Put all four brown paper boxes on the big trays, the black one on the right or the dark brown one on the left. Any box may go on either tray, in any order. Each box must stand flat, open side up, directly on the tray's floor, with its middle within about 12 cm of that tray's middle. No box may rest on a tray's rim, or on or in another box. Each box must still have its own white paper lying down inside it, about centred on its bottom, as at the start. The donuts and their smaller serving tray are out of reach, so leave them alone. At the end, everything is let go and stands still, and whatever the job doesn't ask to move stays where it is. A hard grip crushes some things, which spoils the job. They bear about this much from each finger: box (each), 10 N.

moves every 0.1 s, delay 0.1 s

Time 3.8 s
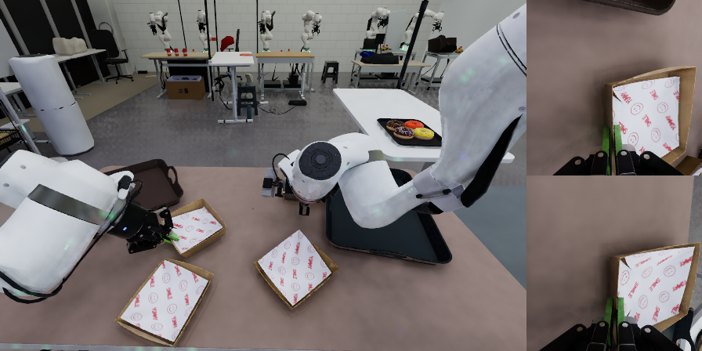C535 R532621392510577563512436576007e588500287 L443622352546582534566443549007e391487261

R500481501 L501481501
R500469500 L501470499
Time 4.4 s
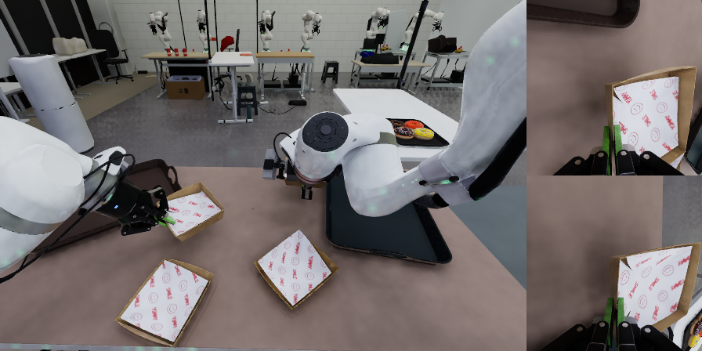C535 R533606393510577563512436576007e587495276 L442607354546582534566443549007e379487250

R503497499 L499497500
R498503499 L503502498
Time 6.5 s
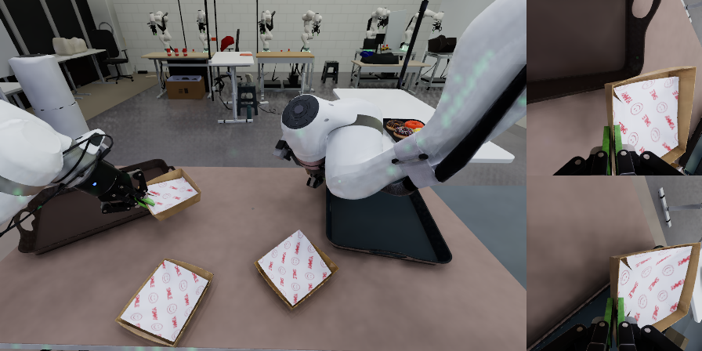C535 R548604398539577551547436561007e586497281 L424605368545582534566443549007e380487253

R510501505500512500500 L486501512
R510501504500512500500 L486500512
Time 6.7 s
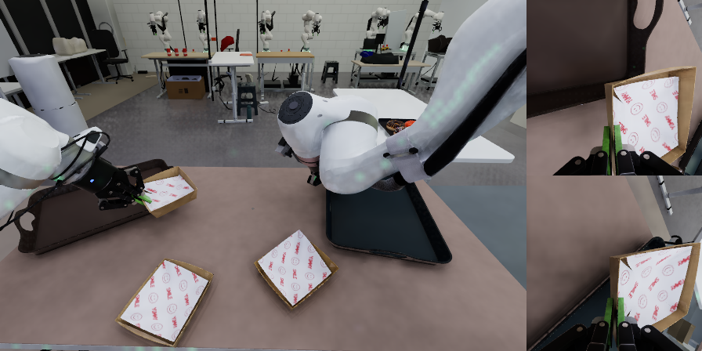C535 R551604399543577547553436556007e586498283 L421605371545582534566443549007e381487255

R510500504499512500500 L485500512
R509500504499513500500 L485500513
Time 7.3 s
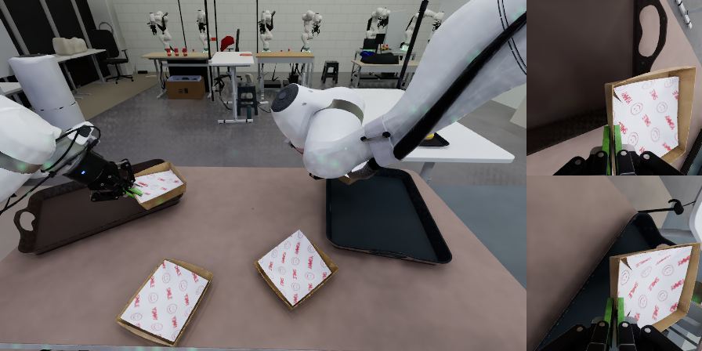C535 R558604402554577533567436539007e585503291 L412605378545583534566444549007e383487260

R509500504499512500500 L486500513
R510500505499512500500 L486500512
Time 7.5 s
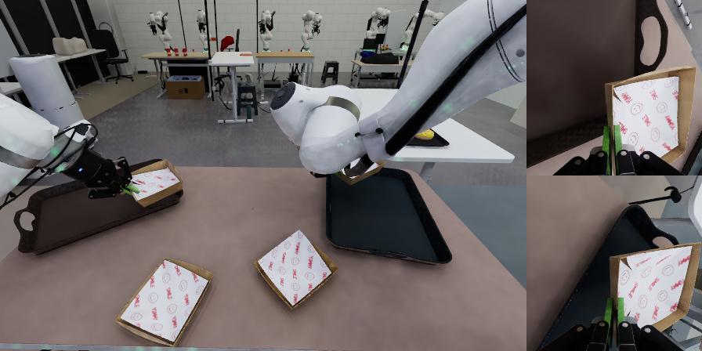C535 R560604403557577528570436533007e585504293 L409605381545583534566444549007e384487262

R509501505499512500500 L486501512
R508501504499512500500 L486501513
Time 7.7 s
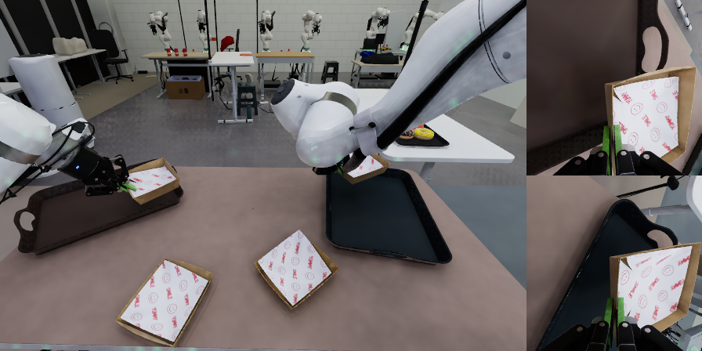C535 R563604404560577522573436526007e585506296 L406605383545583534566444549007e385488264

R509500504499512500500 L486501513
R509500504500512500500 L486500513
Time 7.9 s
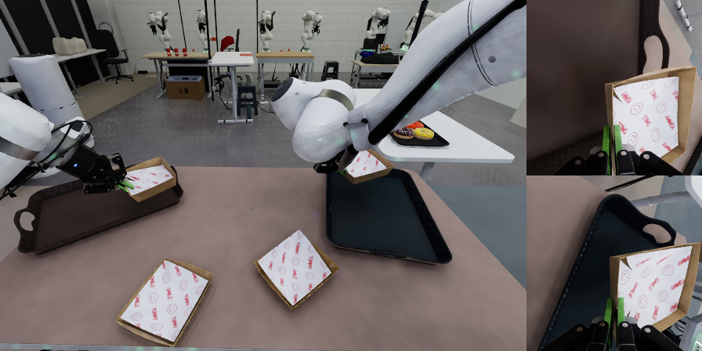C535 R565604405561577517575436520007e584509299 L403606386545583534566444549007e386488266

R509501504500512500500 L486501513
R509500504499512500500 L486502513
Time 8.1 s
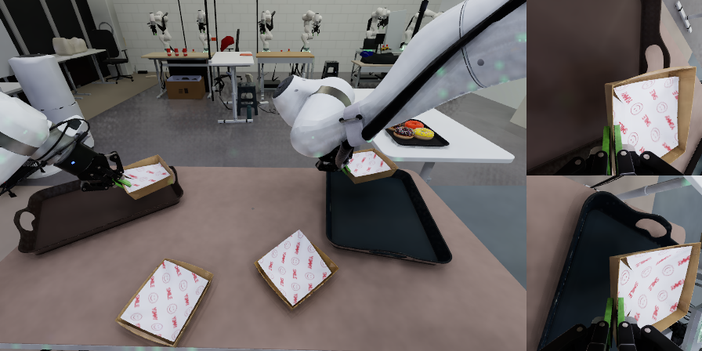C535 R568604405563577511576436512007e584511301 L400605389545583534566444549007e388489269

R509500504499512500500 L486504513
R508500504499512500500 L487504512
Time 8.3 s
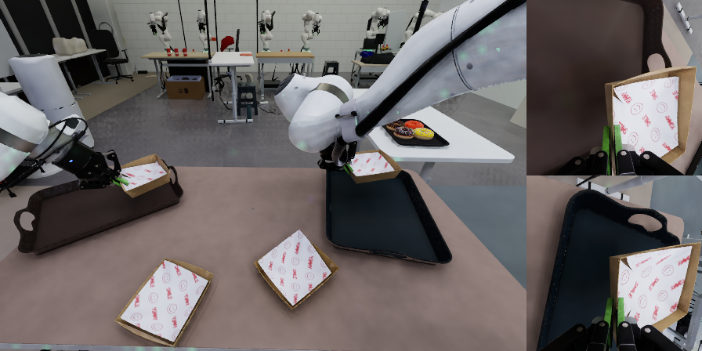C535 R570604406564577505577436505007e583514304 L397606391545583534566444549007e389490272

R508501504499512500500 L488508511
R508501505499512500500 L489511510
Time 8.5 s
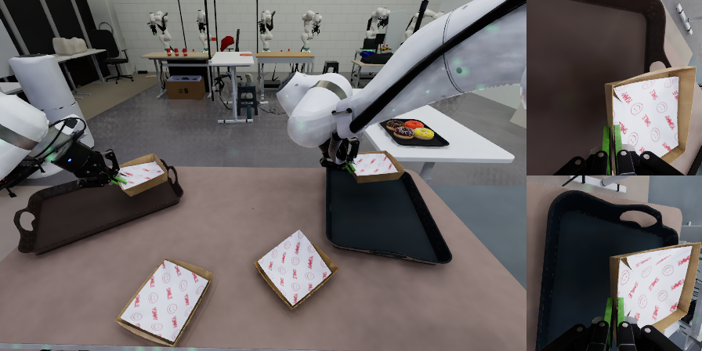C535 R572604407564577499577436498007e583517306 L394608393545583534566444549007e391491275

R510502505500512500500 L493516507
R510503505500511501500 L497517505
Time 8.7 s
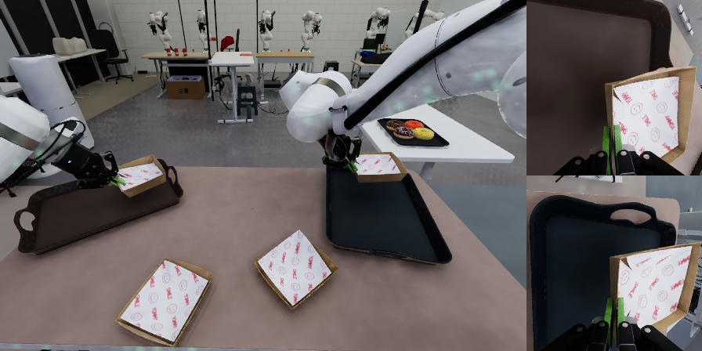C535 R575605408564577493576436491007e582520309 L392611395545583533566444549007e393492278

R513511507499506501500 L500517502
R515518508 L500515502
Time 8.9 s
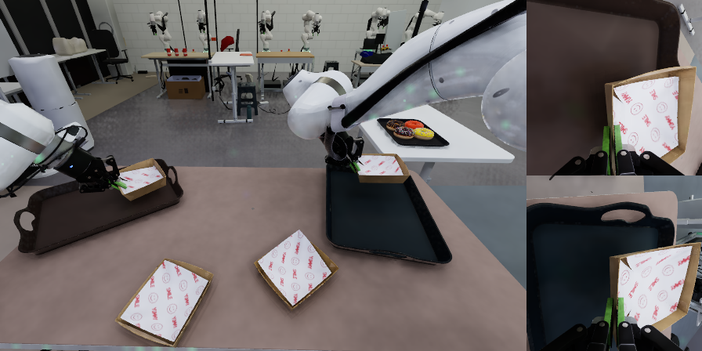C535 R578606410563577490576436487007e582523311 L392615395545583533566444549007e394493281

R510516505 L500509501
R503513503 L500506501
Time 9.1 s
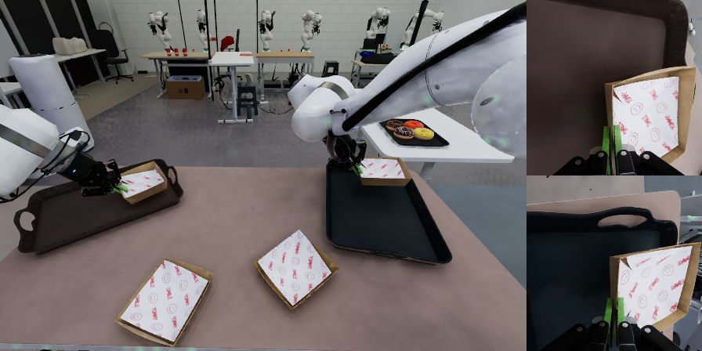C535 R581611411563577489576436487007e583524312 L392617395545583533566444549007e395494283

R498511500 L500504501
R498516500 L500506501
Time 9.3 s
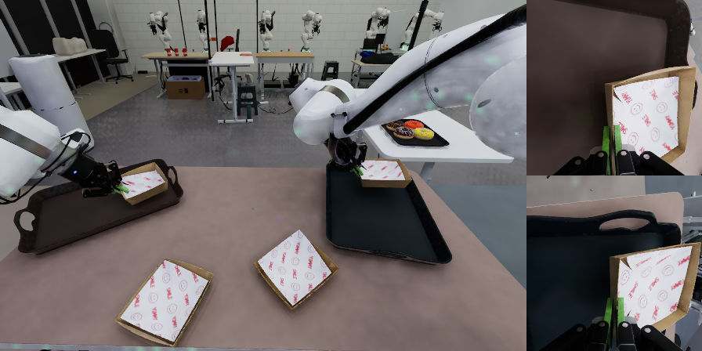C535 R580613411563577489576436487007e583525313 L392618395545583534566444549007e396495283

R500514500 L501505501
R500506501 L500503501
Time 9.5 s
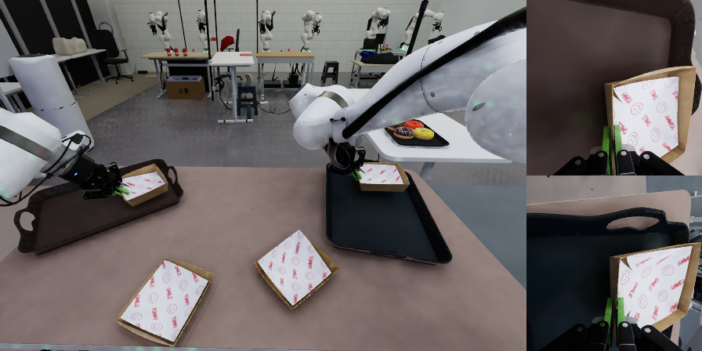C535 R581616411563577489576436487007e583526313 L392619395545583533566444549007e396495284

R499504500 L499502501
R499506500 L500503501
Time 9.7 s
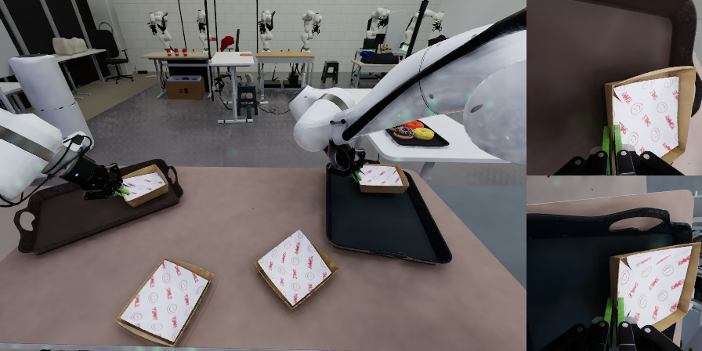C535 R581617411563577489576436487007e583526314 L392620395545583534566444549007e396495285

R499509500 L501503501
R499508500 L500504501
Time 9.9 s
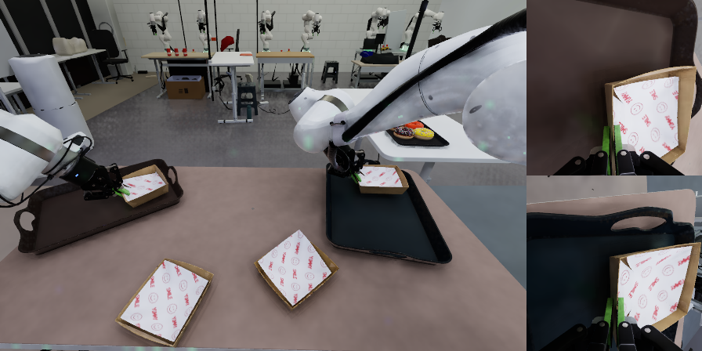C535 R581619411563577489576436487007e583527314 L392620395545583533566444549007e397495285

R497502501500499500514 L498500501501500500515
R496498501500499500514 L497497499500500500515
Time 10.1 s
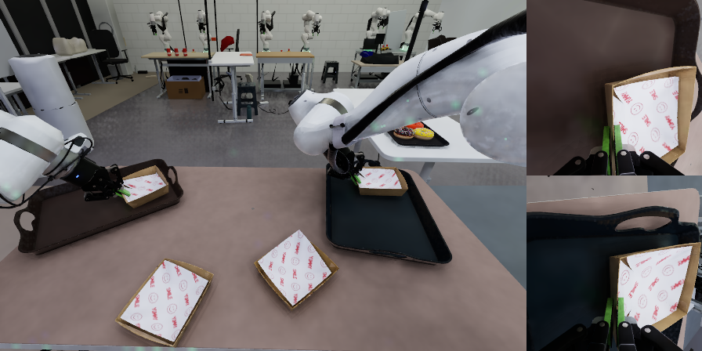C535 R580619411563577489576436487010e583527314 L392621395545583534566444549010e397496285

R497497501500499500511 L499497499500500500512
L500498499
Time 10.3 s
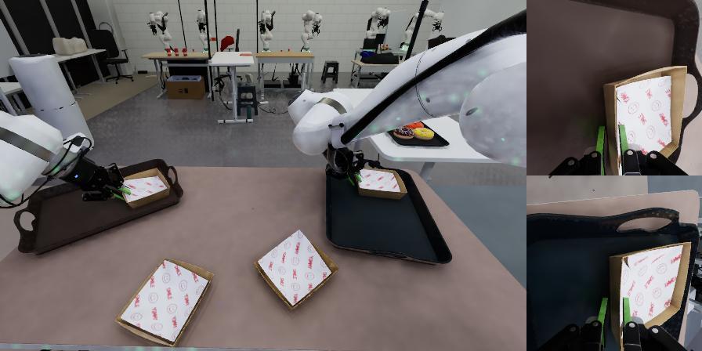C535 R580619411563577490576436488021e582527314 L391620395546582534566443549022e396495285

hold
hold
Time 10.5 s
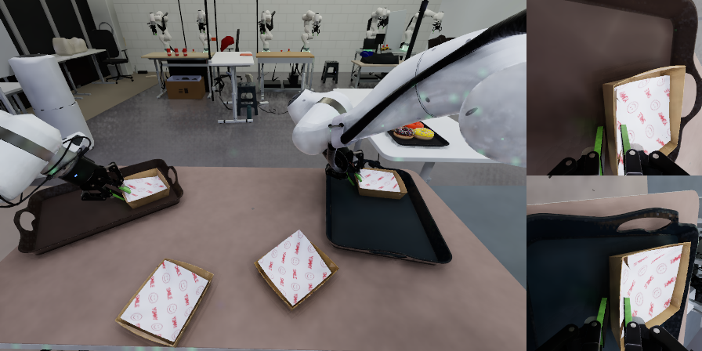C535 R580619411563577490576436488021e582527314 L391620395546582534566443549022e396495285

hold
R491490500 L495490496
R483480502 L489481492
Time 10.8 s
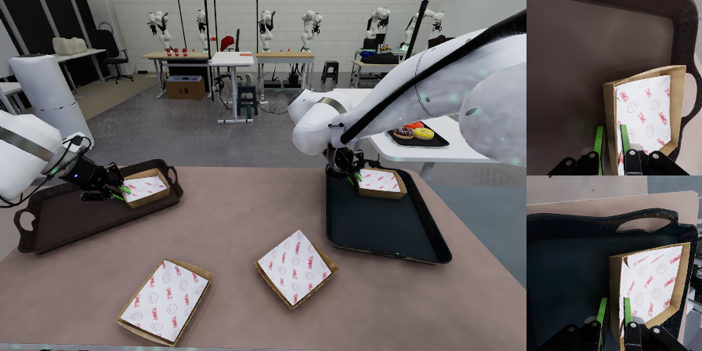C535 R579618411563577490576436488021e582527314 L391619395545583534567444549022e395494283

R479471499 L490472488
R483471496 L495473486
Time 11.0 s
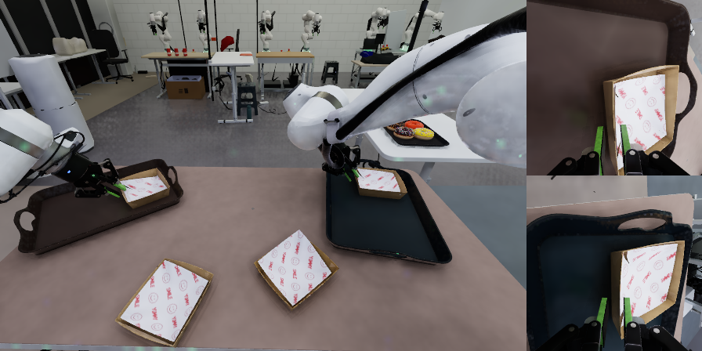C535 R575613412563577490576436488021e580527313 L389615393545582534566443549022e393493280

R486475490500503500500 L503474486500502500500
R485476486500506501500 L505475485500504500500
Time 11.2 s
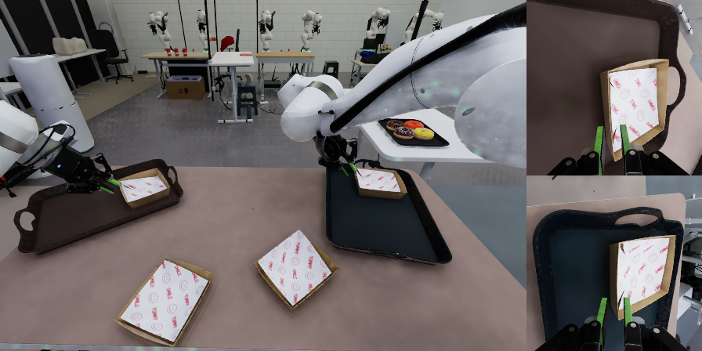C535 R572607410563577490576436487021e578526312 L388609391546582534567443548022e389490274

R479484481500507501500 L510481480499507500500
R476491479500507501500 L512487476499509500500
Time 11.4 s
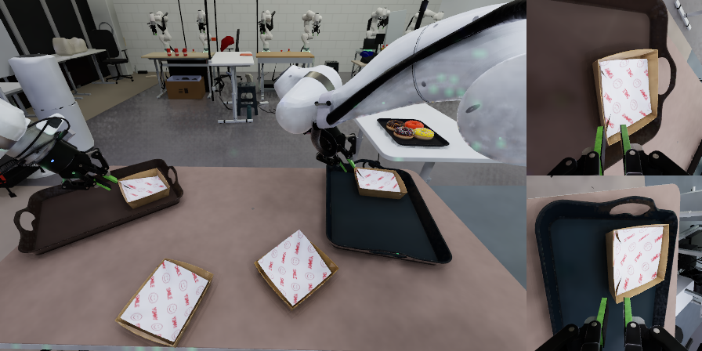C535 R567601406561578486576437483021e576524311 L390603386548582531569443544022e385489267

R474499477500507501500 L514494474500509500500
R475500477500508501500 L515497473500509500500
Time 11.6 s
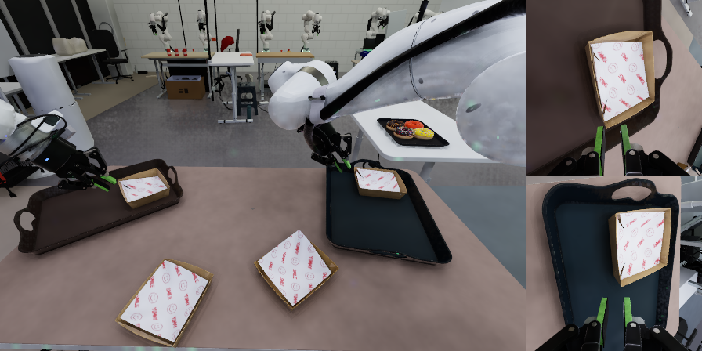C535 R562601401560578483575437479021e575524310 L393601381550582527572443539022e381488262

R475500477500508501500 L516500473500510500500
R475500478500507501500 L515500474500510500500
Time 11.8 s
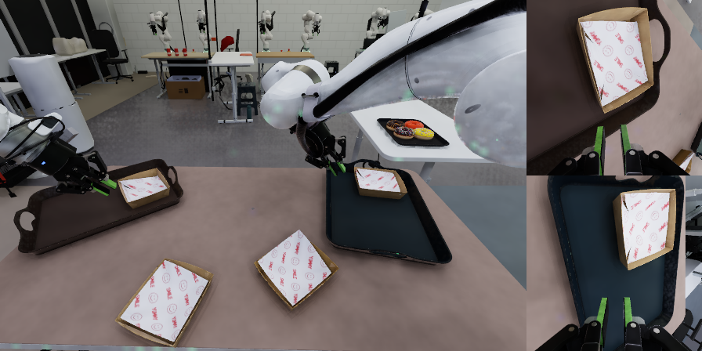C535 R558601398559578481574438475021e573523309 L396601377552582524574443535022e379487259

R474501478501507501500 L514500474500509500500
R475501477501508501500 L514500473500509500500
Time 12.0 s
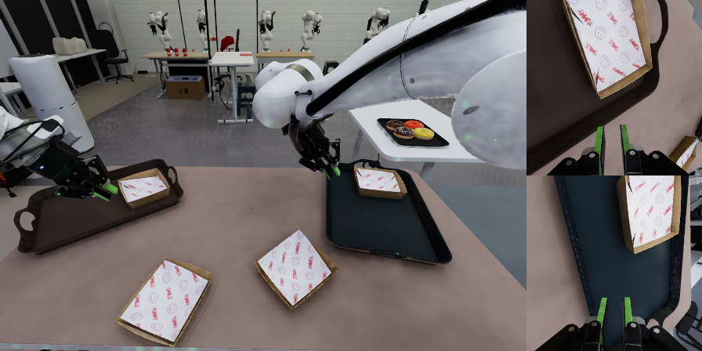C535 R551601392557579478573438470021e571523309 L400601370554582520577443529022e377487254

R475501476500508501500 L514500473500509500500
R475500477500507500500 L514500473500509500500
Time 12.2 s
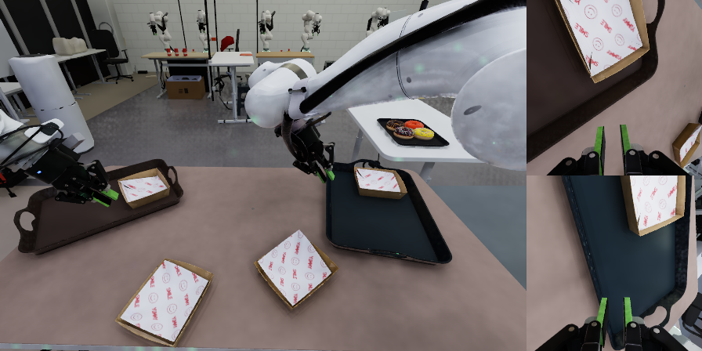C535 R545602387555579474571439466021e570523308 L404602364555582516579443523022e375487251

R475500477500507500500 L514500473500510500500
R474500477500507501500 L514500473500510500500
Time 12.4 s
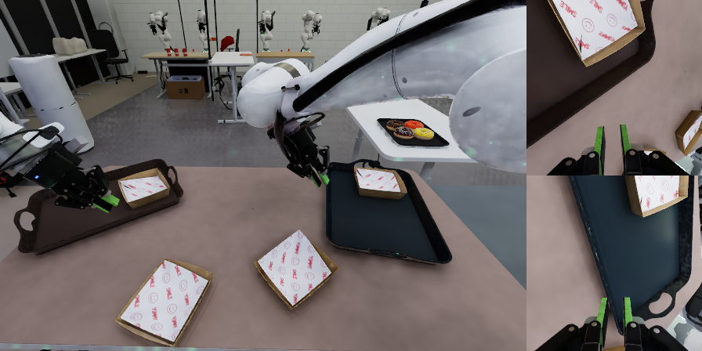C535 R540602382554579472569439462021e568523307 L407602358556582511580443517022e373488247

R475501478500508502500 L514500474500509501500
R475500478500508501500 L515500474500509501500
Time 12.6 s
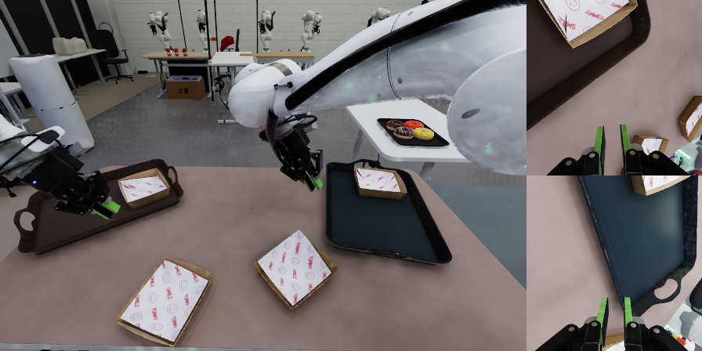C535 R534602378552580469568440458021e567523306 L410602353556582507582443511022e371488244

R475500477500507501500 L514500473500509500500
R474501477501507501500 L513500474500509500500
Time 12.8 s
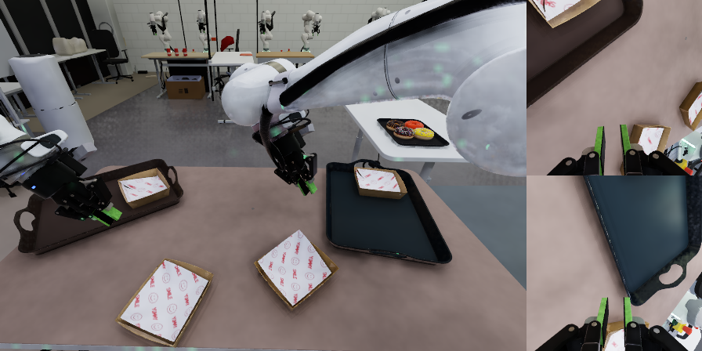C535 R531602374550580467566440455021e566522306 L413602348556582504582443507022e370488241

R475501477501508501500 L514500473500509500500
R476501478500508501500 L515500474500509500500
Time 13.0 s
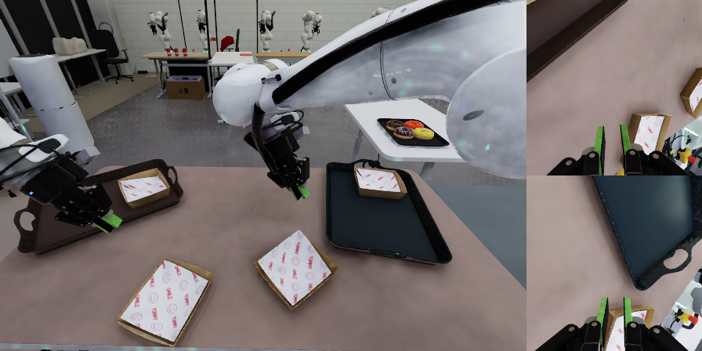C535 R524602368547581464563441450021e564522304 L417602341557582499582443499022e369489237

R474501478500507501500 L514501474500509500500
R474501478500507501500 L514501474500509500500
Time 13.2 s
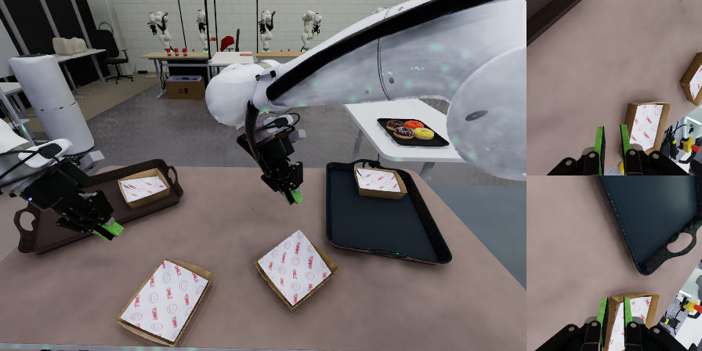C535 R518602364545581462561441447021e563522304 L420602336557582495582443494022e367490235

R474501477500508501500 L515502474500510500500
R476502477500508501500 L516503475501510500500
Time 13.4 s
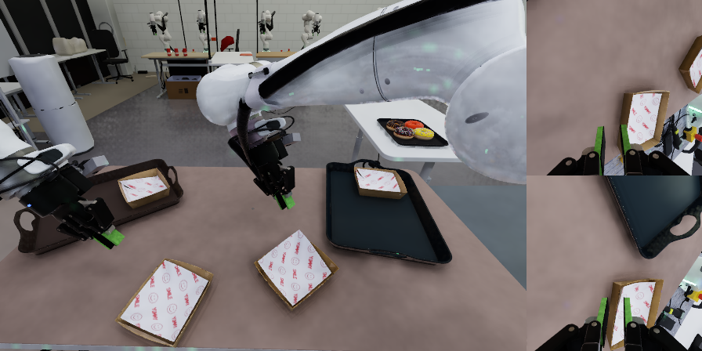C535 R513602359542581460558442443021e562522303 L423603330556582491581443487022e366491232

R487502487500504500500 L509502486501505500500
R490504487501503500500 L508503489500504500500
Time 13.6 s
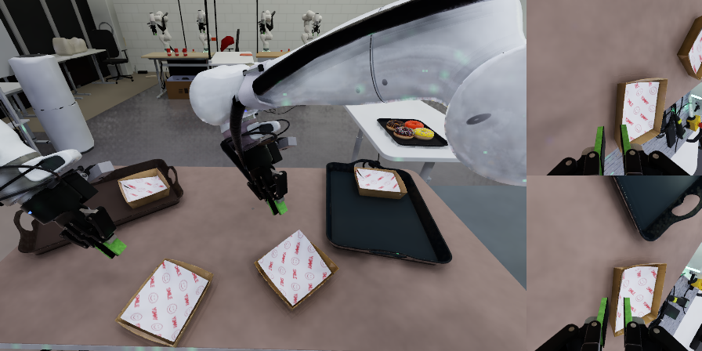C535 R509603355541581458556442441021e561521302 L426603326556582488581443483022e365491231

R489506486501505501500 L509505489500505500500
R488507483500505501500 L511507487500506500500
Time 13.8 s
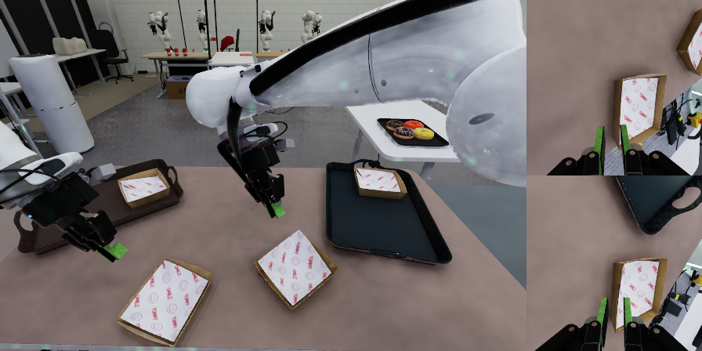C535 R507604352539582457554442439021e561520301 L427604324555582486580443480022e365491231

R493503490 L506504493
R497505494500502501500 L505504496500502500500e506498502
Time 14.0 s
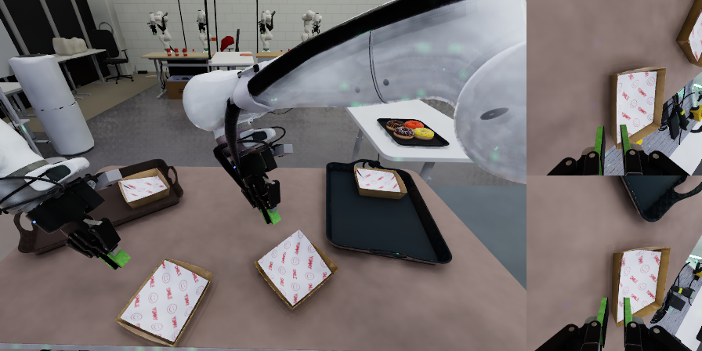C535 R506605350538582457553442438021e561520301 L429605322555582484579443478022e365491231

R499507494 L506505497500503500500e507497505
R500508492500502501500 L506507496
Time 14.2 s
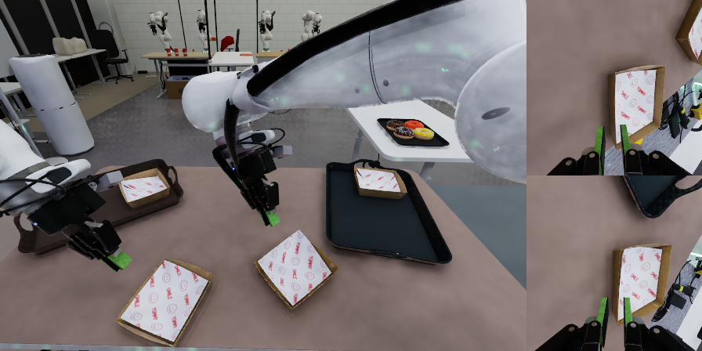C535 R505605349537582456553443437021e561519301 L430606321554582484579443476022e365491231

R499506493500503500500 L504505498500502500500
R499505495 L504504498
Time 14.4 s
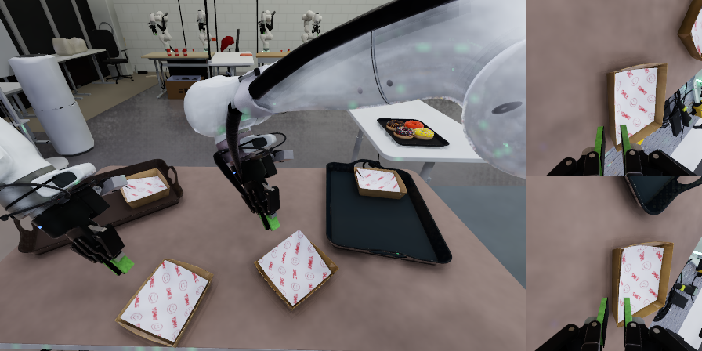C535 R505607347536582456551443436021e562518300 L431607320554583482579444475022e367490233

R500506495500502501500 L504505498500502499500
R499506495 L505506498500502499500
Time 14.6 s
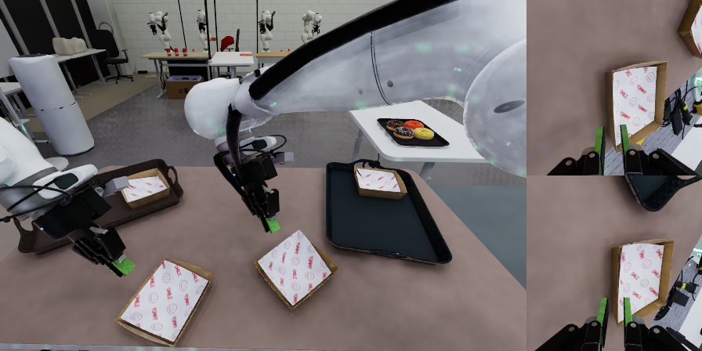C535 R505608347536582455551443436021e562518300 L432608319554582482578443474022e367490234

R500504495 L504504499
R499502498 L502501501
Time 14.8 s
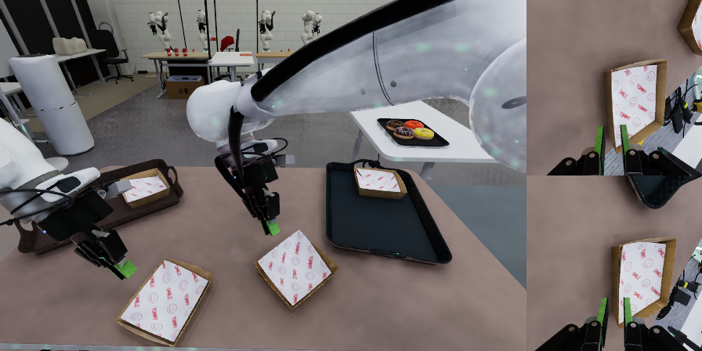C535 R505609346535582455551443435021e563517300 L432609319554582481578443473022e367490235

hold
hold
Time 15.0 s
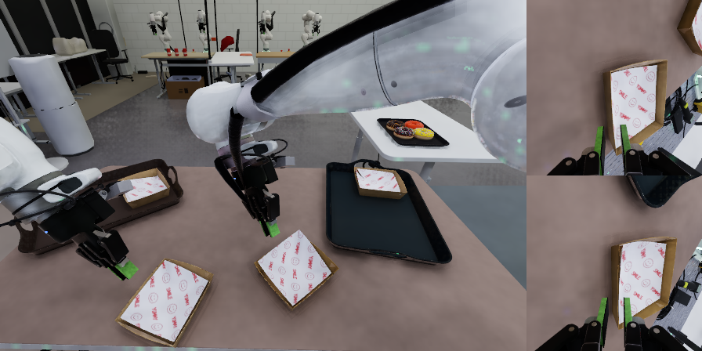C535 R505609345535582455551443435021e563517299 L433609319554582481578443473022e367490235

hold
R502508495500501500500 L504509498
R506516490 L509518496
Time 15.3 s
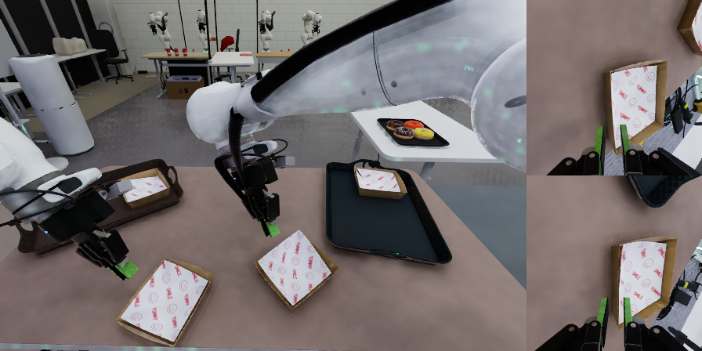C535 R505610345535582455550443435021e563517299 L433610319554582481577443473022e367490236

R509522486500501500500 L514526494
R510522487 L515524496
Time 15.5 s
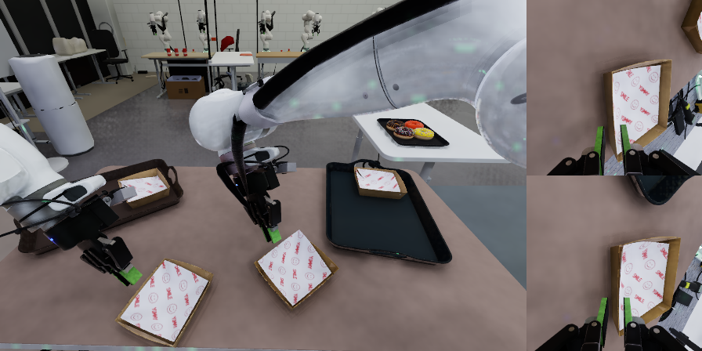C535 R507615342535582454550443435021e564516299 L436615317554582481578443473022e369489240

R507516490 L512518497
R505513493 L509513498
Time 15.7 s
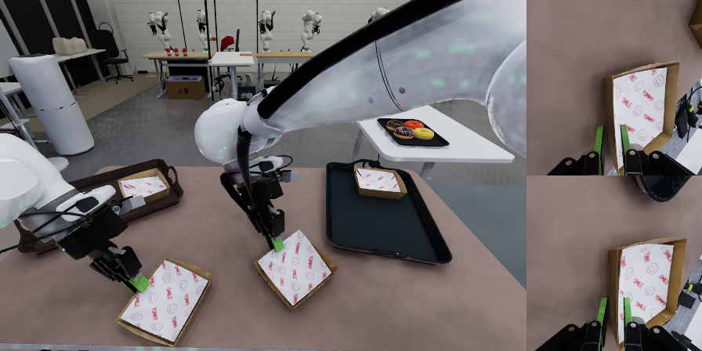C535 R508618340535582454550443435021e565515298 L438619317554582481578443473022e370488243

R503507496501500500485 L506508499501499500485
R503504497501501500485 L503505500500499500485
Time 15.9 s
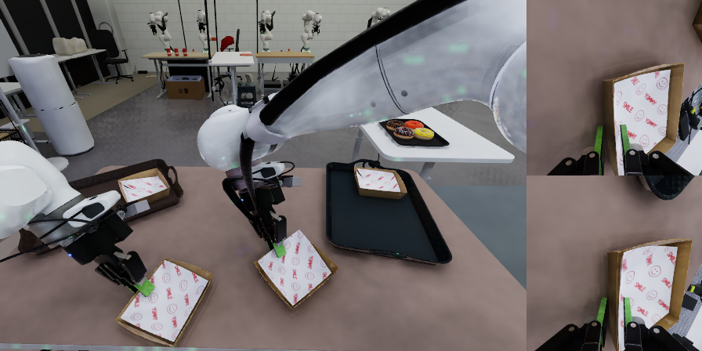C535 R509621339535582455550443435018e565514298 L440621316554582481578443473019e372488246

R502502498500500500489 L502503499500500500488
R501502498 L502503500
